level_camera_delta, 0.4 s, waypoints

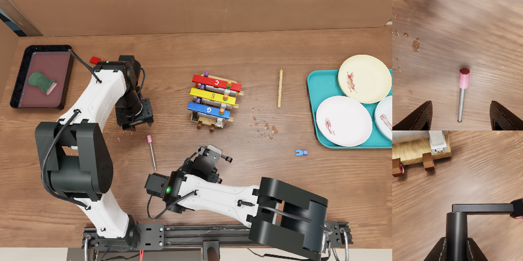R 17 729 150, 33 71 62, 88 1 -47, 17. L -192 716 263, 5 98 -18, 96 1 28, 47. Camera 795, -2 95 32, 100 3 0

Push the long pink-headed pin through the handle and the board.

R500500500500500500483 L506512499499500499499
